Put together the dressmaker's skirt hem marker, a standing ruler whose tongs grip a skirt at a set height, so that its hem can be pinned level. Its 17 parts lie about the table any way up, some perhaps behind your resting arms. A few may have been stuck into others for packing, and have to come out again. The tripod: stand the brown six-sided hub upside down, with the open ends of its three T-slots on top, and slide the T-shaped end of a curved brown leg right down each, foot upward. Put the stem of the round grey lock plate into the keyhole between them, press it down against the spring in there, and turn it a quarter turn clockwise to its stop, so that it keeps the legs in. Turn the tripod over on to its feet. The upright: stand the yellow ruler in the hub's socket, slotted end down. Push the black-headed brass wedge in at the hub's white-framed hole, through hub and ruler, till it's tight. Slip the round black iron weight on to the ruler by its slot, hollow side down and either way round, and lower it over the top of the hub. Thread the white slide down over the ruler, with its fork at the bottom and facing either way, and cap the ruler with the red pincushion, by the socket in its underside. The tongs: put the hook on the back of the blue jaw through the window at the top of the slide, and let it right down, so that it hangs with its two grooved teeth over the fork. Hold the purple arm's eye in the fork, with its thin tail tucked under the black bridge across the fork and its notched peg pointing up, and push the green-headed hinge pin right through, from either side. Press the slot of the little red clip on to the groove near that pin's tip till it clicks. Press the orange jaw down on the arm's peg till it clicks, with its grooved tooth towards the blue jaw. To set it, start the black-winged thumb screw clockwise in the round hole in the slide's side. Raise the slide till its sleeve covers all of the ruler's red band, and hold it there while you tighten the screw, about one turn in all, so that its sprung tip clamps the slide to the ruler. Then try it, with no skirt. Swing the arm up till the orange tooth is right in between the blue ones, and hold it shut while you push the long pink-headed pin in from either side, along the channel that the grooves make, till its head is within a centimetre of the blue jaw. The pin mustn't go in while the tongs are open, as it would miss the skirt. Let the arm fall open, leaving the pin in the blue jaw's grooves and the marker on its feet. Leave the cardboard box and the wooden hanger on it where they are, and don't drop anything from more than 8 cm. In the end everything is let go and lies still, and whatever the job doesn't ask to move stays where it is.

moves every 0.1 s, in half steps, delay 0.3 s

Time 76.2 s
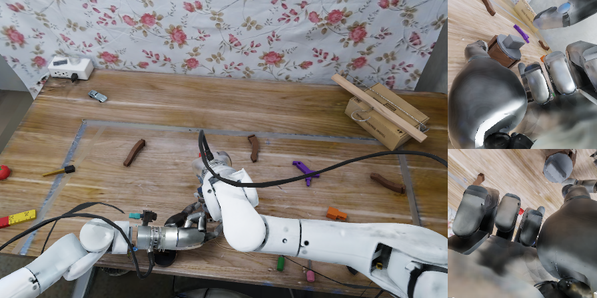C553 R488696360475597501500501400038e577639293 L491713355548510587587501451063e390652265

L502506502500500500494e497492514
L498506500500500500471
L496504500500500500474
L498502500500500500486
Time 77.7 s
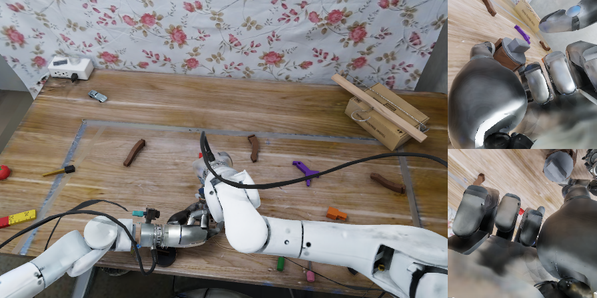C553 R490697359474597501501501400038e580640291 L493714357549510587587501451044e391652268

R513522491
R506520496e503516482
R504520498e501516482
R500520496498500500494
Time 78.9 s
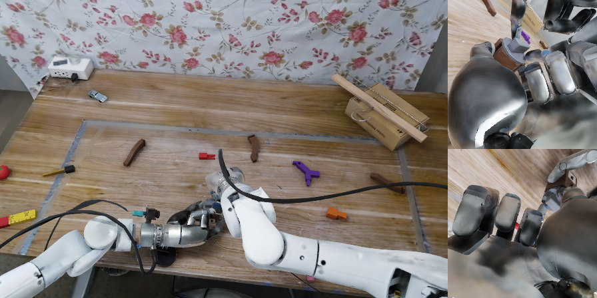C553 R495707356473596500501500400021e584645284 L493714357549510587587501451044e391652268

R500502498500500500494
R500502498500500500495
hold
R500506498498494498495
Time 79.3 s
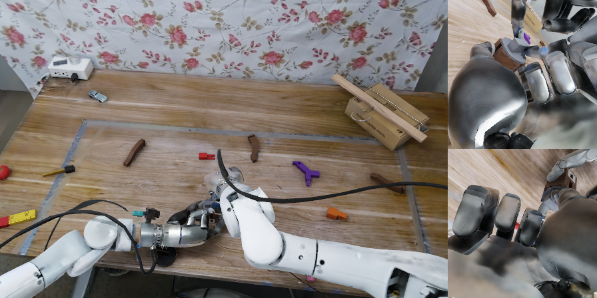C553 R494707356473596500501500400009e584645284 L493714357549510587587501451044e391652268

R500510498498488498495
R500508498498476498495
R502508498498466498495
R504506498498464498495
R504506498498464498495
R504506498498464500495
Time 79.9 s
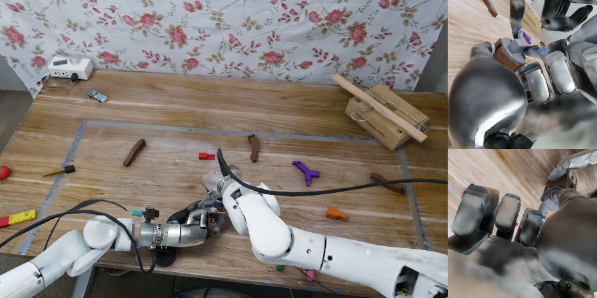C553 R494708357474596496513500401009e587642283 L492714358548510587587501452044e391652268

R504504498498462500495
R504504498500462498495
R504504500500464498495
R504504500498464498495
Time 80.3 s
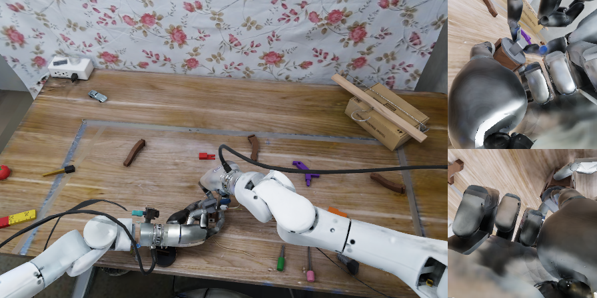C553 R494708357475596490539500408009e593636284 L492714358548510587587501452044e391652268

R504504500498464498495
R502504500500464498495
R502502500500462498495
R502502500498462498495
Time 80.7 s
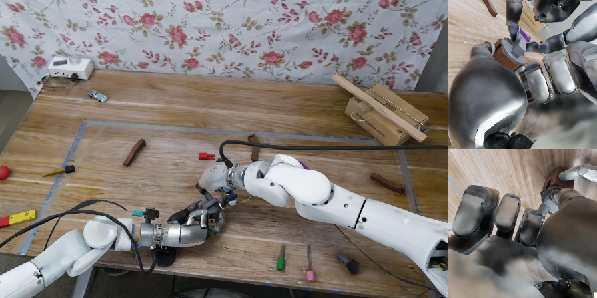C553 R494708357479596483564500423009e595630288 L492714358548510587587501451044e391652268

R502502502500464498495
R500502502500464498495
R500500502500464498495
R500500502500462498495
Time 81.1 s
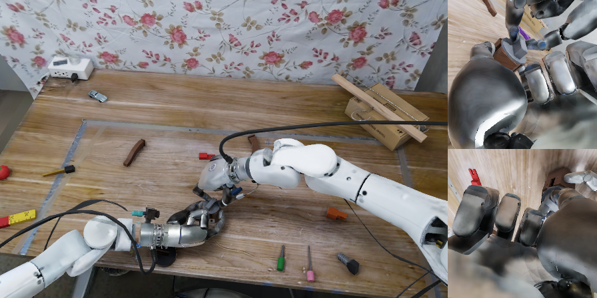C553 R494708357484596479580500440009e592625293 L493714357549510587587501451044e391652268

R500500502500462498495
R500500502500464498495
R500498502500464498495
R500498502500464498495
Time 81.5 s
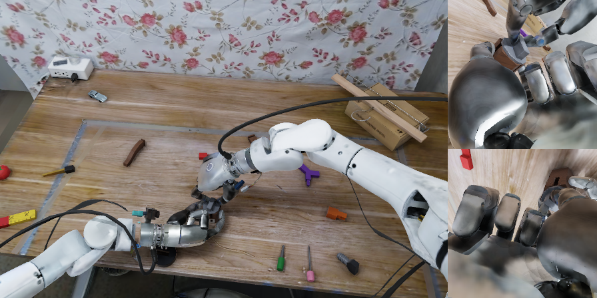C553 R494708357490596476593500463009e583621302 L493714357549510587587501451044e391652268

R500496502498464498495
R500496502498464498495
R500494504500464498495
R500494502500480496495
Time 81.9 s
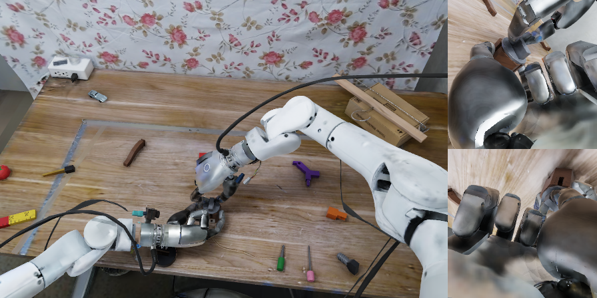C553 R494707357497597474600501492009e567615310 L493714357549510587587501451044e391652268

R500494502500496496495
R500496502
R500496502
R500496502
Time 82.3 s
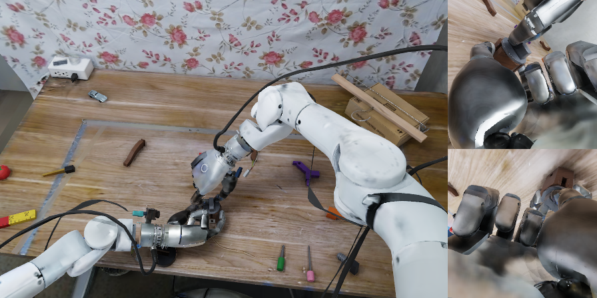C553 R494707357502596474600500508009e554611314 L493714357549510587587501451044e391652268

R500496502
R500496502
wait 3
R500498500500504500495
R500498500498508502495
R502496500498508502495
R502496500
hold
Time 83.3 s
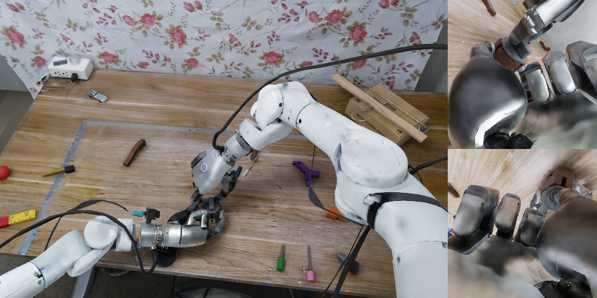C553 R494707357502596473600499506009e555611314 L493714357549510587587501451044e391652268

hold
R502504498
R502504498
R502504498
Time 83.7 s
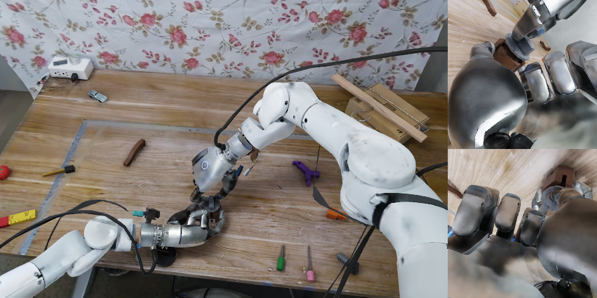C553 R494705358501596473600500504009e557611314 L493714357548510587587501451044e391652268

hold
hold
hold
hold
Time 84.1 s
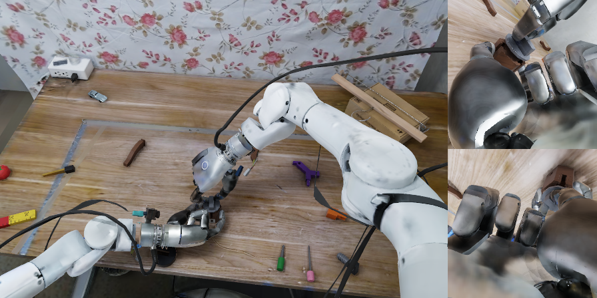C553 R494706357501596473600500503009e558611314 L493714357548510587587501451044e391652268

hold
R500488500500502500495
R498474500
R508454501502510506495
R518442503505516510495
R544442505511532515495 L500500500500500500524
R556446502513542519495e673508413 L500500500500500500524
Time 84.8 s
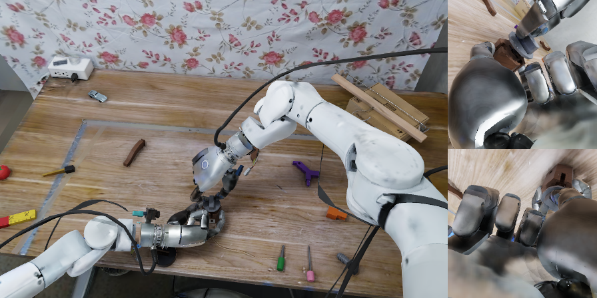C553 R494703357500596472600500501009e563611313 L493714357549510587587501451044e391652268

R572462497513548523495e667508385 L500500500500500500514e495490512
R576472495515552523495 Le495490512
R575498489514552525495 L493494482
R573516489514552525495 L480490465
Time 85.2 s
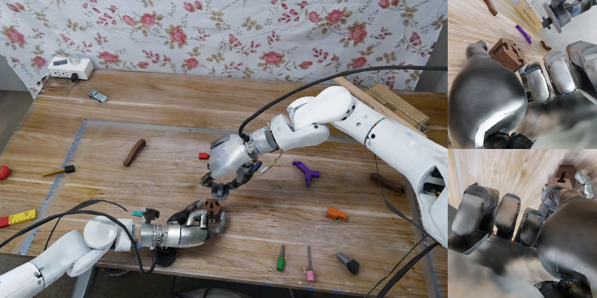C553 R502691359483597482596513477009e590612300 L492715357548510587587501451060e390651268

R573550487514554525495 L471494450
R569572486512554525495 L469498448
R565594480508550524495 L482498467
R559602480507546522495 L493500486
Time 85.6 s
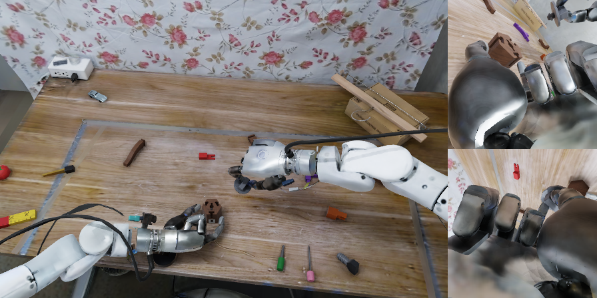C553 R517690362463593506577534446009e611615275 L490713353549510587587501451061e387649267

R549600481507538518495
R543592483505532516495 Le495490512
R519558487501518510495 Le495490512
R503526490498506502495e493520488
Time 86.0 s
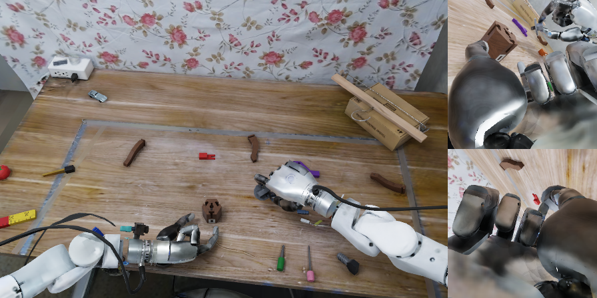C553 R532706362454583532544552427009e614622260 L487713347549510587587501451061e383646263

R494500498
R496496500
R494498500
R496498502
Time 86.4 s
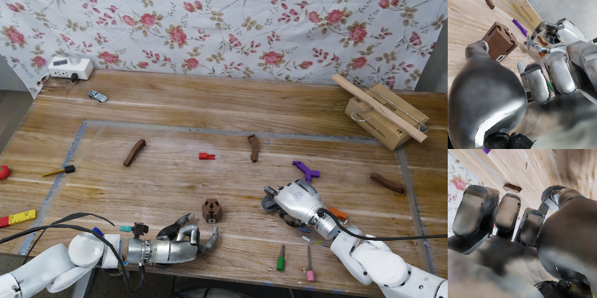C553 R535714360454581536536554424009e613628257 L487713347549510587587501451061e383646264

R496498502
hold
hold
hold
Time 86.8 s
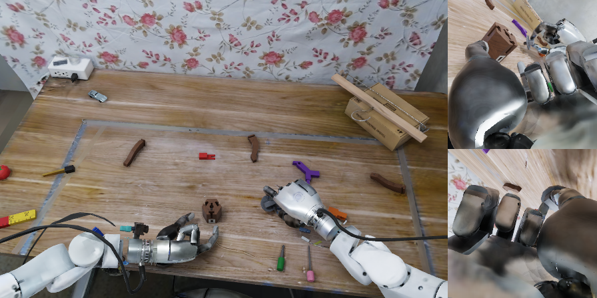C553 R534714360453581536536554424009e613628257 L487713347549510587587501451061e383645264

hold
R500508500
R500514500500498500495
R500518500
R502520500500498498495
R500516498
R500516496
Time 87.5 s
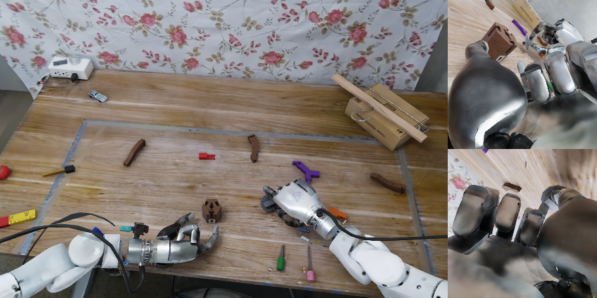C553 R534715361453581536536554424009e612629258 L487713347549510587587501451061e383645264

R500516496
R500514496
R500510496
R498504496
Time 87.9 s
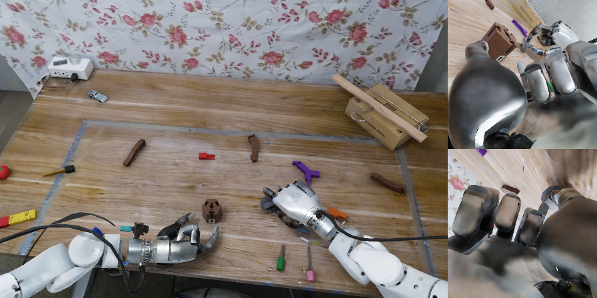C553 R534718361453581536537555425009e611630258 L487713347549510587587501451061e383645264

R500504496
R500504496
R500504496
R500504496
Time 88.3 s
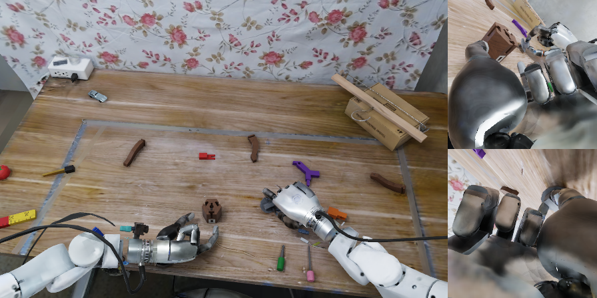C553 R534719361453581536537555425009e611631258 L487713347549510587587501451061e383645264

R500502496
R500502496
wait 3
R500502500500500500525
R500500500500500500525
R504498500500500500515
R508492501
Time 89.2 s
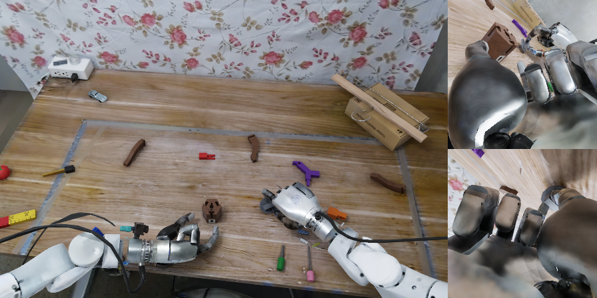C553 R534719361453581535537554425011e611631258 L487713347549510587587501451061e383645264

R516474495
R523456489
R527448486
R527446486
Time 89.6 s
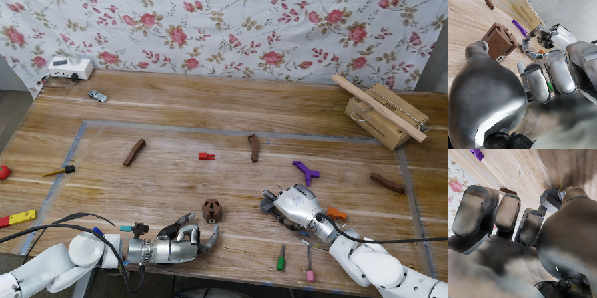C553 R535719359453581535537554424028e612630257 L487713347549510587587501451061e383645264

R514464493
R504482502
R496492504
R498492506
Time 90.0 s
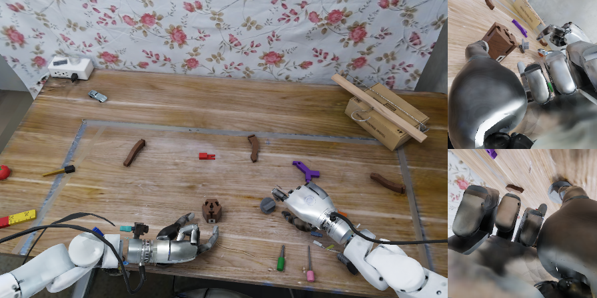C553 R541710356454581535537554424028e616623254 L487713347549510587587501451061e383645264

R498492506
R498492506
R498494504
R498496504
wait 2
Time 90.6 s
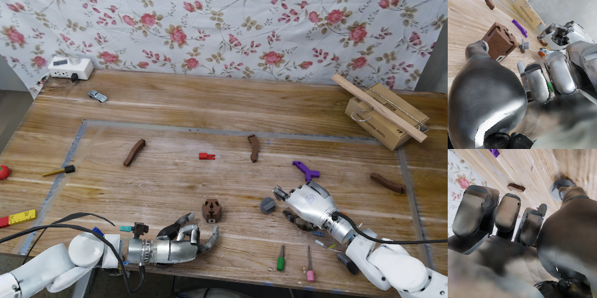C553 R540710356453581535537554424028e616622253 L487713347549510587587501451062e383645264

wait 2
R543484513489518491500
R586466527481536481500
R607460537480542475500
R603474538478542475500
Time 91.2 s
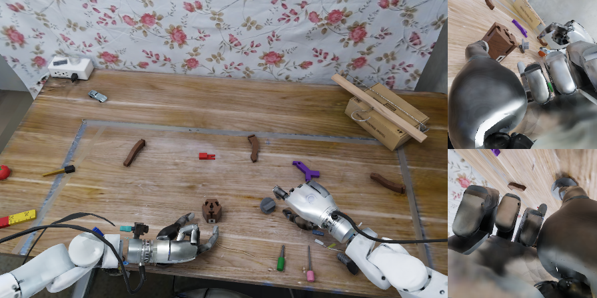C553 R541709356455582535536552423028e616621253 L487713347549510587587501451062e383645264

R600486536479544477505
R601488540479544477505
R599494540479544477500
R597494544481542477500
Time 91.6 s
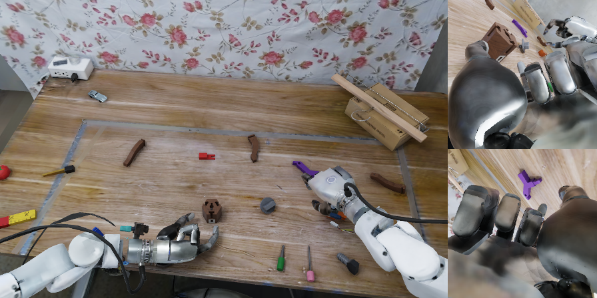C553 R563706363480594529517533407029e619614252 L487713347549510587587501451062e383645264

R599498546479544477500
R601500546479544477500
R595504548481542479500e460546569
R593510542481540479500e453544573
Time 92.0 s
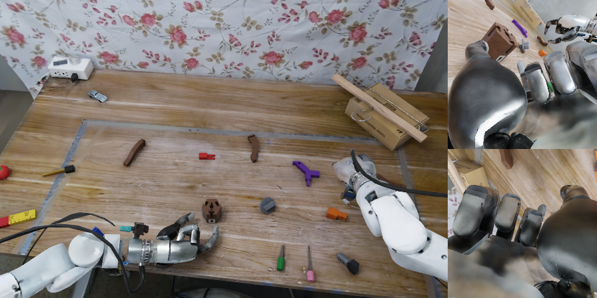C553 R584707369505599514490515402032e616617259 L487713347549510587587501451062e383645264

R584518535483538481500
R578520531483534483500
R568528530485530485500
R562536526487526487500
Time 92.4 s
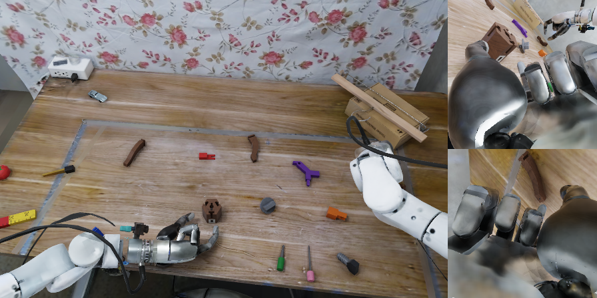C553 R604709377522597495463504407032e608624273 L487713347549510587587501451062e383645264

R533524514492514493500
R512508503496506496500
hold
hold
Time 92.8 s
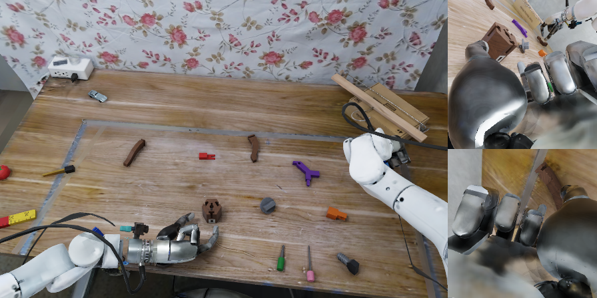C553 R617715382529594481446499416032e597628286 L487713347549510587587501451062e383645264

hold
hold
hold
hold
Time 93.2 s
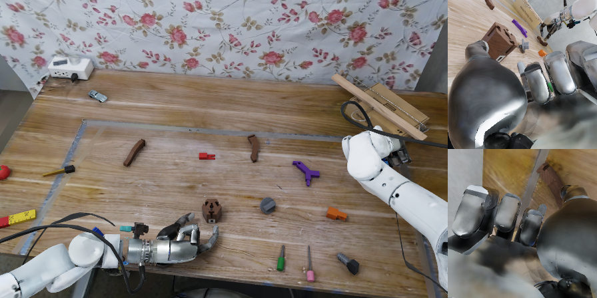C553 R618715383529593479445499417032e596629288 L487713347549510587587501451062e383645264

hold
R521504483
R542508467500498500500
R546518465
R534526472
R515530483500500502494
R513530487500500500494
R510522493500500500492
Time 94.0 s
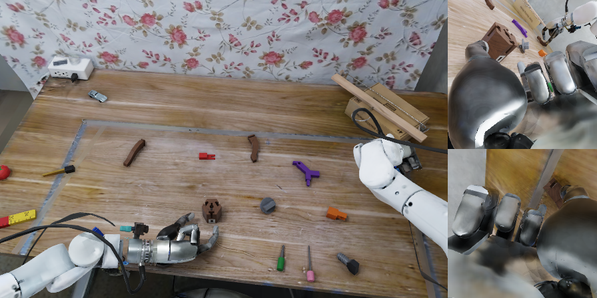C553 R625718378530593480445499416032e599629284 L487713347549510587587501451062e383645264

R502516498500500500494
R498510500500500500478
R498506500500500500480
R500478500500500502493
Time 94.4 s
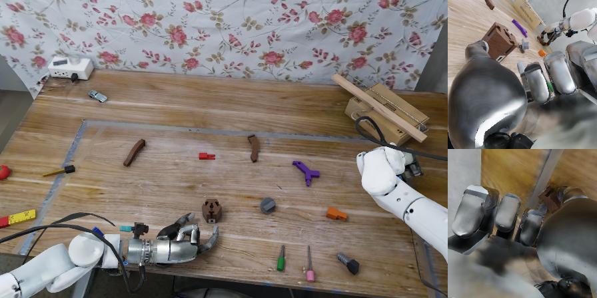C553 R627722377530593480445499416023e599630283 L487713347549510587587501451062e383645264

R500452498500500502493
R502434502500500500493
R502430506
R501456508
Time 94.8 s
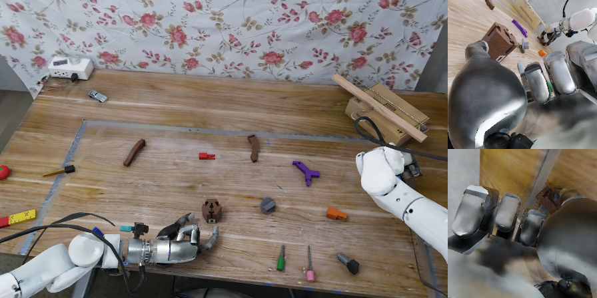C553 R626720376529593479445498416011e600629282 L487713347549510587587501451062e383645264

R502482506
hold
hold
hold
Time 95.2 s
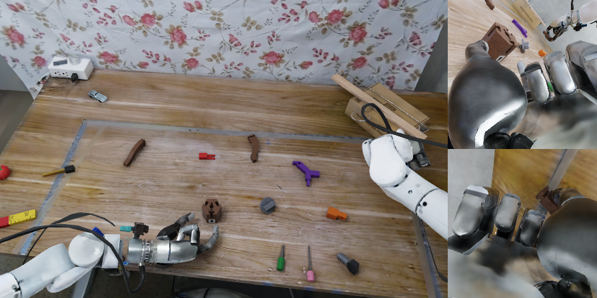C553 R626710377529593479445499416011e603625281 L487713347549510587587501451062e382645264

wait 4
L498484494484492495500
L497468488465484490500
L497458480459482491500
L495456480457480491500
L495454484455480489500
L495454486455480489500
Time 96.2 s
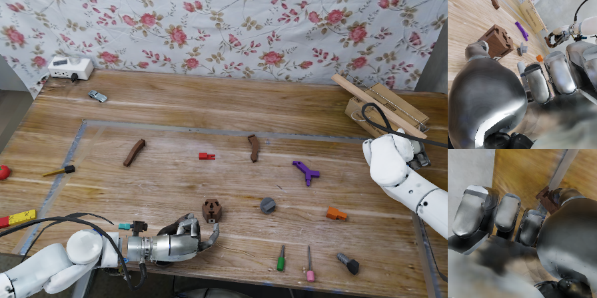C553 R626710377529593480445499416011e604625281 L487709346542523588591489459062e379641263

L496456494455478489500
L498458500453478489500
L499460510453480489500
L497458520455478489500
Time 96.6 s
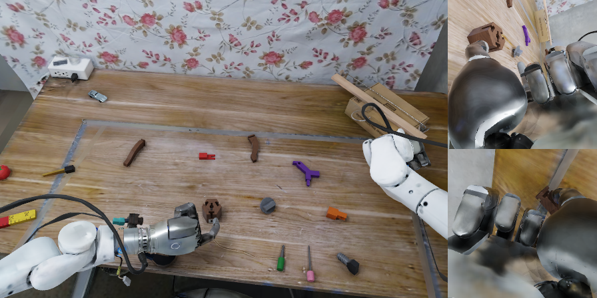C553 R626710377529593480445499416011e604625281 L487701343531549581594470482062e373633262

L498462532455478489500
L500464538455478489500e511510519
L501468550457476487500e520522525
L504470558457476485500
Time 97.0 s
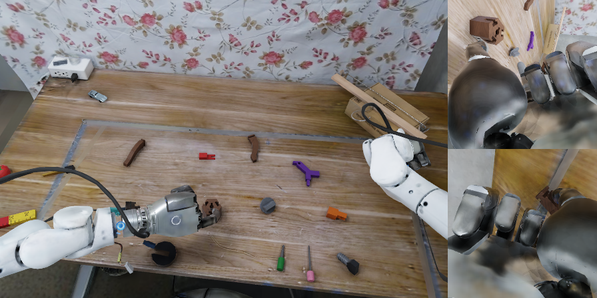C553 R626710377529593480445499416011e604625281 L486694344524574563591460511062e372628265

L504478562455476487500
L504476570455476487500
L507478576455476487500
L509484578455476487500
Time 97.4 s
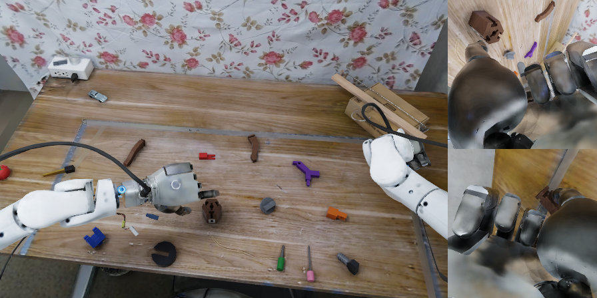C553 R626710377529593480445499416011e604625281 L486690353523591534582463544062e376631272

L511488577453476485500
L511490579453478485500
L509492552473488492500
L507492522496496498500
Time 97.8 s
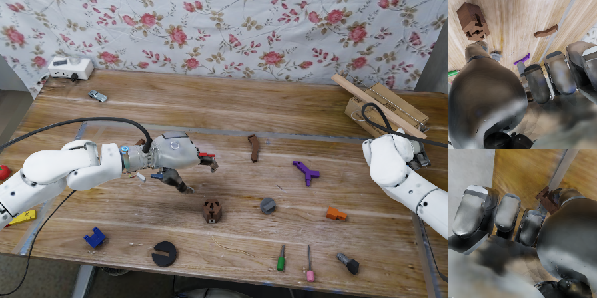C553 R626710377529593479445499416011e604625281 L487687367529596504568476569062e383634282

L508496499
L504502498
L500504498
L500504498
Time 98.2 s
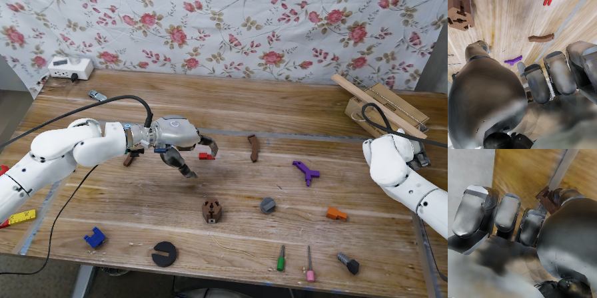C553 R626710377529593480445499416011e604625281 L488686374532595496564482575062e388635289

L500504498
hold
hold
hold
hold
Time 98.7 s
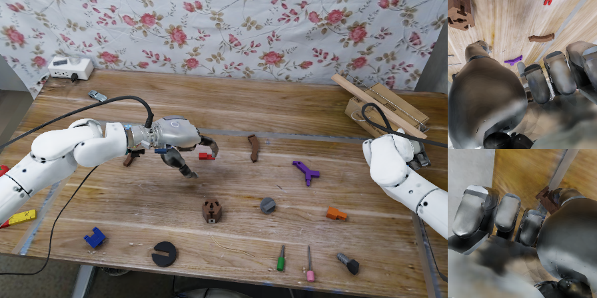C553 R626710377529593480445499416011e604624280 L488686374532595496564482575062e388635289

R449480489498478504493
R398460476497454510493
R370464470495442512493
R370474468495442512493
R368484468495442512493
R368484468495442512493
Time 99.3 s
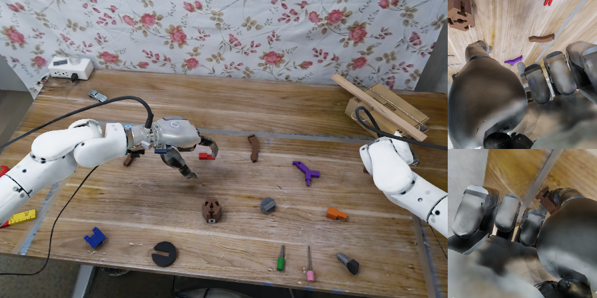C553 R613706374529594484464495407011e609620275 L487686374532595496564482575062e388635289

R368488468495442512493
R370488472497442512493
R372488474497444510493
R372490472495444510493e498506502
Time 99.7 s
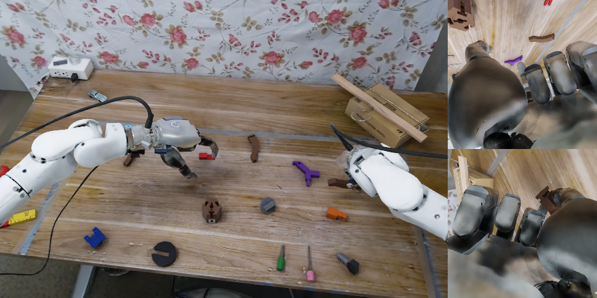C553 R586703367525596491506489401011e615615267 L488686374532595496564482575062e388635289

R370492474495442512493e493514510
R366494474497442514493
R368498472495444512493
R368498476495444512493
